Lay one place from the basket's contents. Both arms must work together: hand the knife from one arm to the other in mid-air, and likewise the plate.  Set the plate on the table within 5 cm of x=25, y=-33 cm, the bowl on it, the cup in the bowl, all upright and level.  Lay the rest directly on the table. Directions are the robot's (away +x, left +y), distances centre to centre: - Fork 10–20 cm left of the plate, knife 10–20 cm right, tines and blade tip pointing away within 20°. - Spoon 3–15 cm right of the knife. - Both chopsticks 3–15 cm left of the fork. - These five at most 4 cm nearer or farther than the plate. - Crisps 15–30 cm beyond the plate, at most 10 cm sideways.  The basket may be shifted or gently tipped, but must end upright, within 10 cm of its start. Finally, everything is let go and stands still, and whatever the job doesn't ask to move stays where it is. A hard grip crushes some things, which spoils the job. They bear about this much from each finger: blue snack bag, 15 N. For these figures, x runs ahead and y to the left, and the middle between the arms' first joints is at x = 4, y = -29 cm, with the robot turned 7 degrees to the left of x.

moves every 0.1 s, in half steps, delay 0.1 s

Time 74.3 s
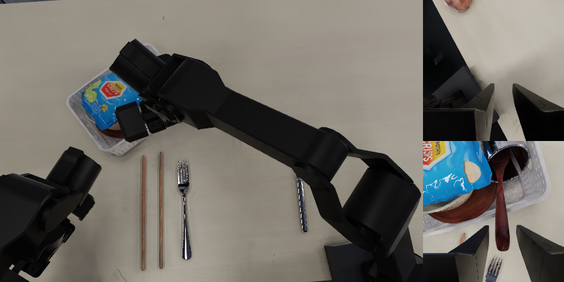C575 R476669310481595525592509538028 L426661245460590483543535583019

R496520504
R498508502
hold
R500500502500500500472
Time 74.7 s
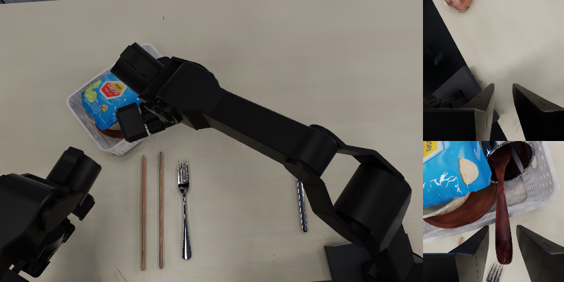C575 R476671310481595524592509538028 L426661245460590483543535583019

R500500502500500500472
R498498500502500500485
R500500500502500500489
R500500500500500500489
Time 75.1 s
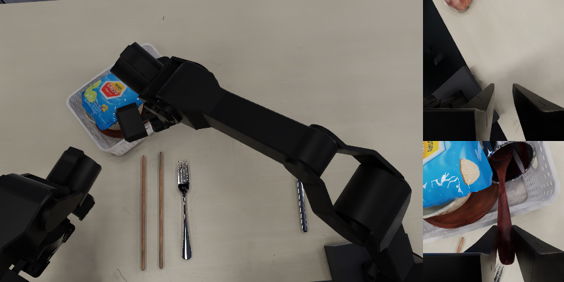C575 R476671310481595525592509538011 L426661245460590483543535583019

R500500500500500500489
R510486479
R521472458
R533454436
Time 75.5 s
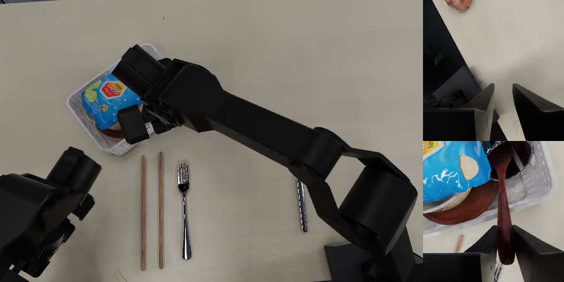C575 R478668307481595525592509539011 L426661245460590483543535583019

R538448423
R540440421
R538436421
R531430438
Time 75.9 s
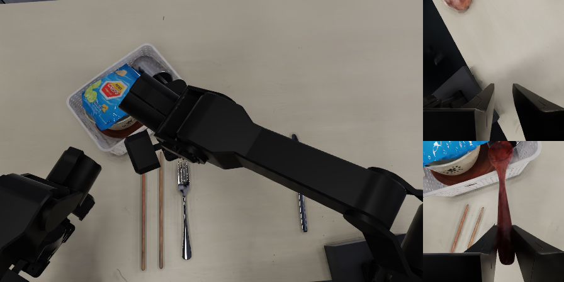C575 R485656291480595525592509539011 L426661245460590483543535583019

R524426454
R512454477
R502482494
hold
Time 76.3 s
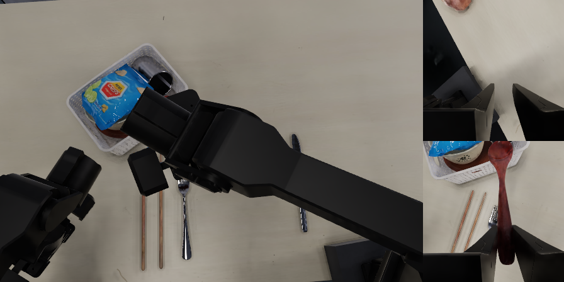C575 R488646285480595525592509539011 L426661245460590483543535583019

hold
hold
hold
R508502503
R534504505500502496490
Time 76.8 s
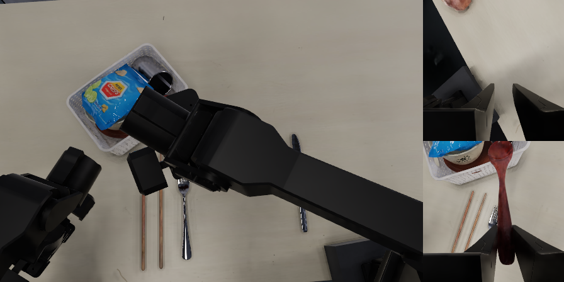C575 R488646286481595525592509538011 L426661245460590483543535583019

R565508511501506492490
R593510511499508490490
R620516508499512488490
R638524501499514486490
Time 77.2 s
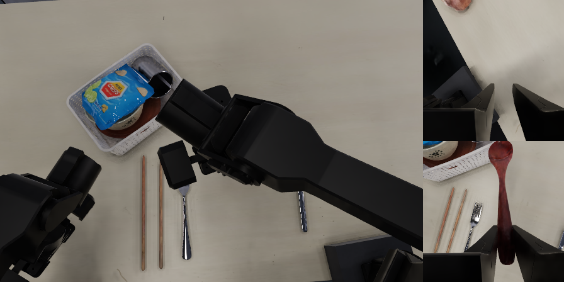C575 R506648288488596526594503533011 L426661245460590483543535583019

R647532490497514484490
R650538478495514484490
R645544465495514484490
R636550457495514484490
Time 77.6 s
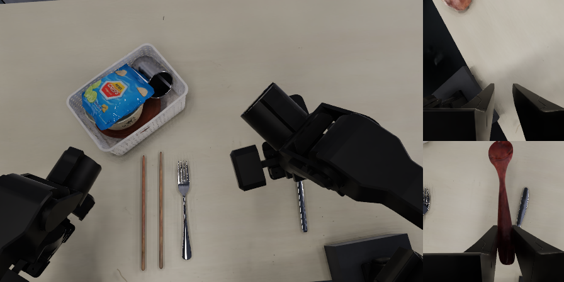C575 R535655284501597524597493523011 L426661245460590483543535583019

R622552452495512484490
R602550450495510488490
R582544454495510490490
R559534463494508494490
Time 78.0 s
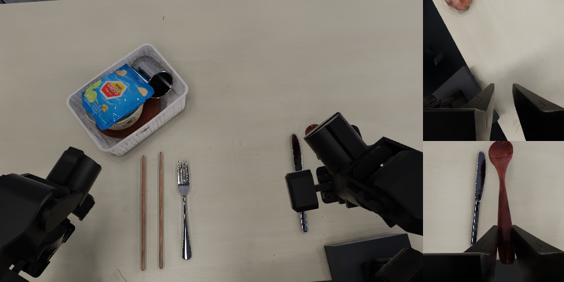C575 R557664274511597520598485516011 L426661245460590483543535583019

R534522477496504496490
R513510491
R502502498
hold
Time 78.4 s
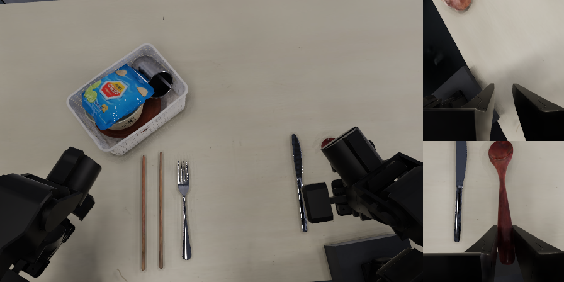C575 R561667271514597519597483515011 L426661245460590483543535583019

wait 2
R500510498
R500522494
R501532492
R500532494
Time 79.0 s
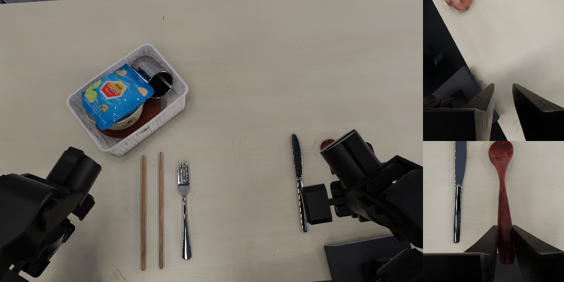C575 R561670271513597519598484515011 L426661245460590483543535583019

R500518496
R501516492
R501522486
R501528482
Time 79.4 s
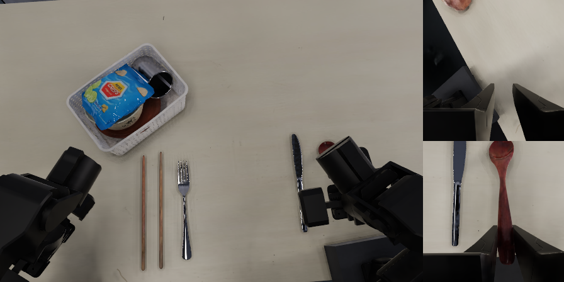C575 R561674269513597519598484515011 L426661245460590483543535583019

R501528484
R501520488
R501520490
R501524490
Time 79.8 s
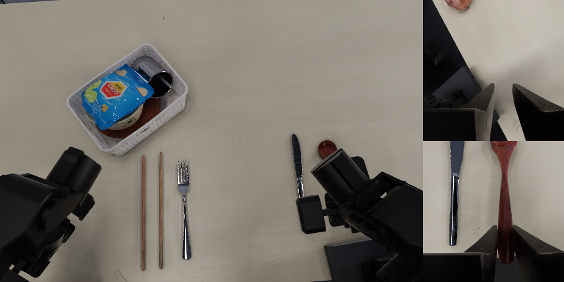C575 R561678267514597520597483515011 L426661245460590483543535583019

R501530488
R503530486
R503518492
R503520492
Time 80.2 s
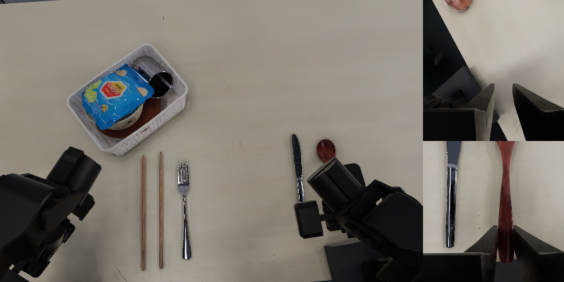C575 R561683265514597520598483515011 L426661245460590483543535583019

R501526492
R501526492
R500524494
R500526494
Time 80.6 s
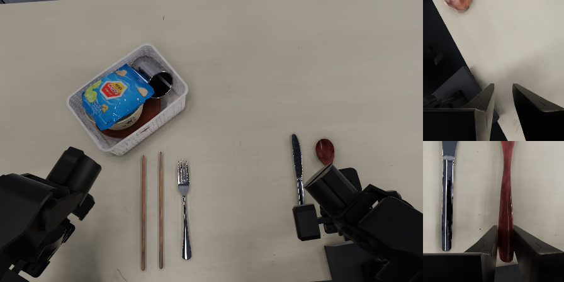C575 R561688264514597520598483514011 L426661245460590483543535583019

R502526494
R500516494
R500506496
hold
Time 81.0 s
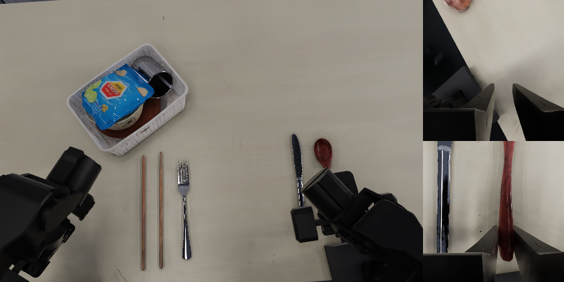C575 R561691264513597520598484515010 L426661245460590483543535583019

R502502498500500500517
R502502498500500500517
R502502498498500500516
hold
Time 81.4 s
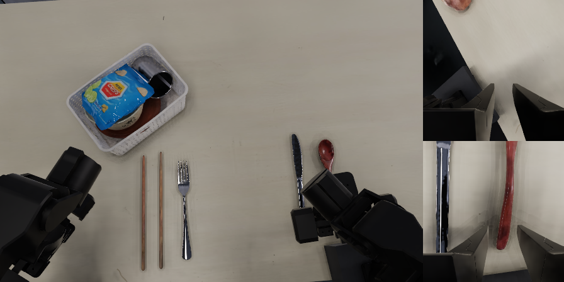C575 R561691263514597519598484514026 L426661245460590483543535583019

hold
hold
hold
R500480498
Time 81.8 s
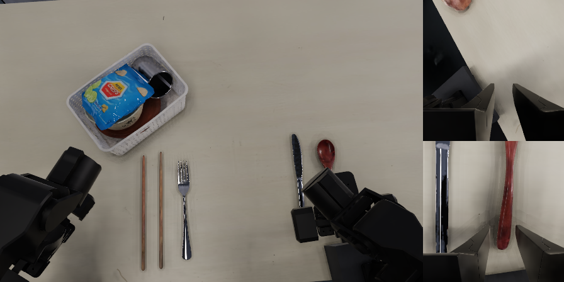C575 R561690264513597519598484514026 L426661245460590483543535583019

R498460496
R496450494
R499450492
R498470498
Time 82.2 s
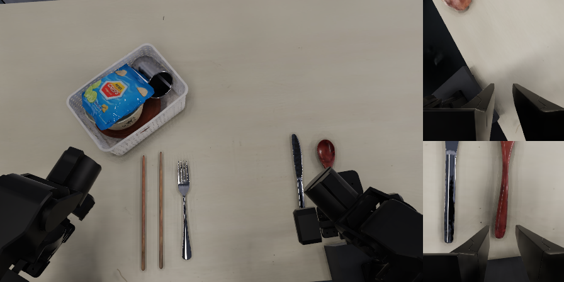C575 R561682263513597519598484515026 L426661245460590483543535583019

R500492498
hold
hold
hold
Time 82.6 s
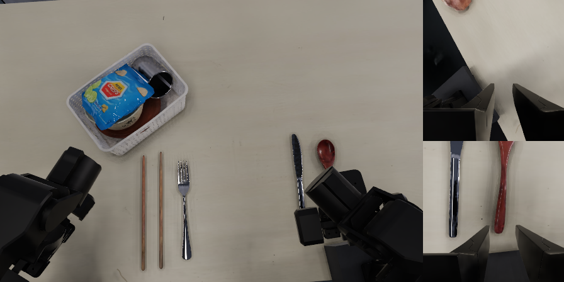C575 R561681262513597519598484515026 L426661245460590483543535583019

R498500504502502502500
R485496515506504506500
R465490531511510511500
R446486546515516517500
R429482559518522526500
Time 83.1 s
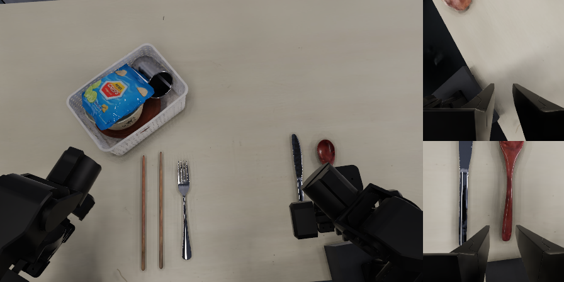C575 R555680268508597524599490508026 L426661245460590483543535583019

R412478569522526532500
R399474578521528538500
R387472581521530542500
R379470585520530546500
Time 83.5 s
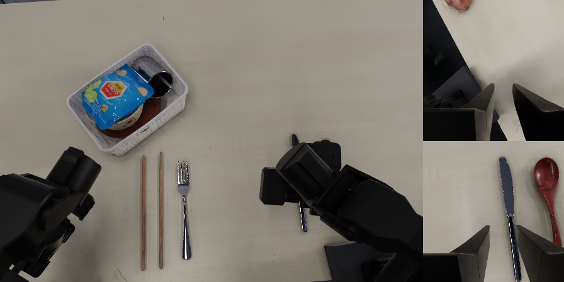C575 R533674285489591540597518486026 L426661245460590483543535583019

R371468582518530550500
R369466582516530553500
R370466574511530557500
R372468568509528557500
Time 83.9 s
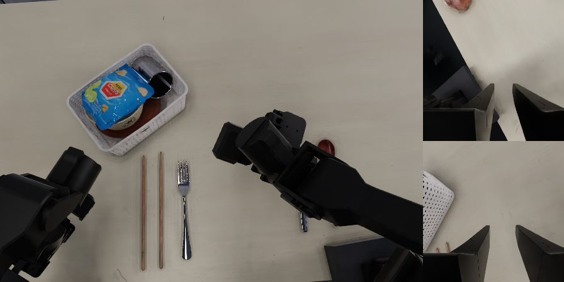C575 R511669299470580553583549472026 L426661245460590483543535583019

R375470560506524557500
R384472549504520554500
R396474542502516552500
R409478533500514548500
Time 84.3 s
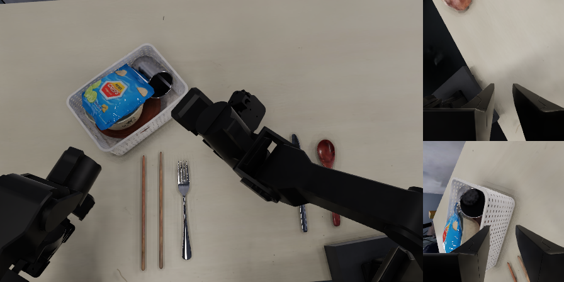C575 R487665309452563561554576464026 L426661245460590483543535583019

R422482524499510540500
R438484519499508534500
R455488514498506526500
R475494508499504514500
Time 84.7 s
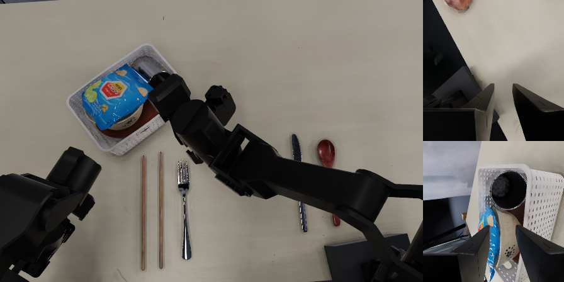C575 R475662314442550564531586460026 L426661245460590483543535583019

R490496503
hold
hold
hold
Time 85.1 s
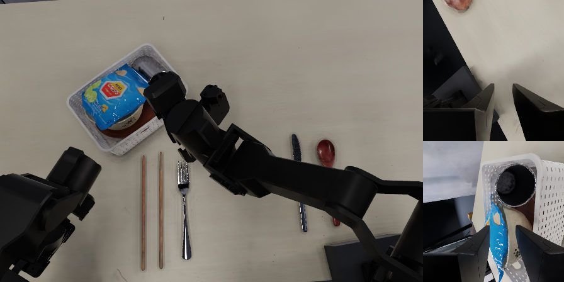C575 R473662314442549565529587460026 L426661245460590483543535583019

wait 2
R495504508
R489506513
R489506515
R491504513
R491504511
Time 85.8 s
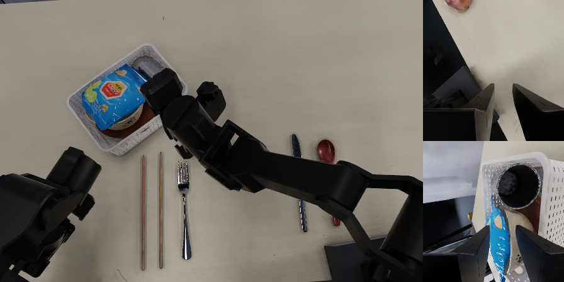C575 R471663316442549565529587460026 L426661245460590483543535583019

R491504511
R493504509
R493504507
R494504506
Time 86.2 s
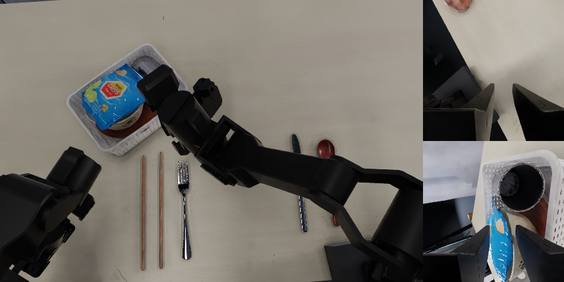C575 R470664318442550565529587460026 L426661245460590483543535583019

R494504506
R493504507
R495504508
R495504508
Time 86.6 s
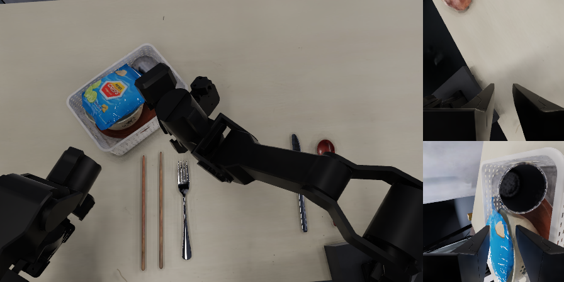C575 R469665320442550565529587460026 L426661245460590483543535583019

R494506506
R494504506
R496504506
R494502506
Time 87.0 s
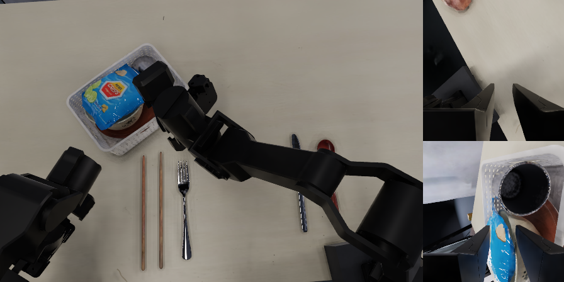C575 R468666321442550565529587460026 L426661245460590483543535583019

R494506506
R496502506500500502500
R498504502
hold
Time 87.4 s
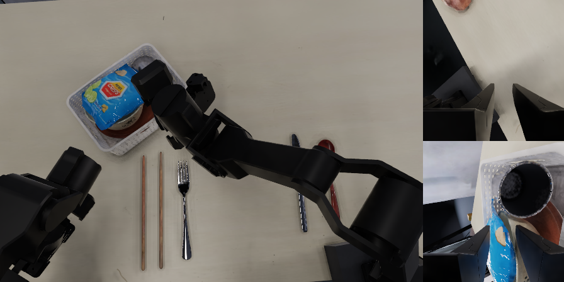C575 R467667322442549565529587460026 L426661245460590483543535583019

R500500502500500500488
R500500500500500500488
hold
hold
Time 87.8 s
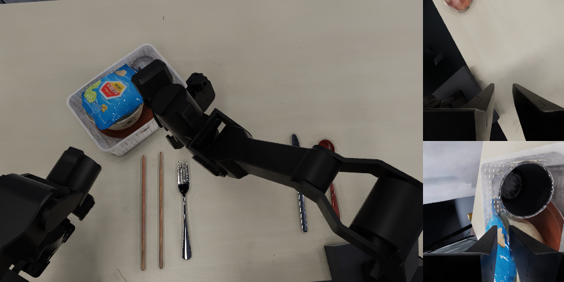C575 R467667322442549565529587460016 L426661245460590483543535583019

hold
hold
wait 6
R500500500500500500494
R500500500500500500494
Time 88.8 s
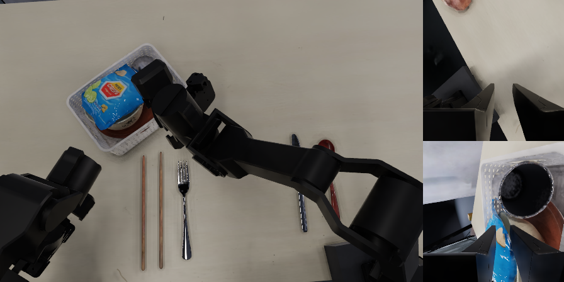C575 R467667322442549565529587460008 L426661245460590483543535583019

hold
hold
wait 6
R500500500500500500508
R500500500500500500508
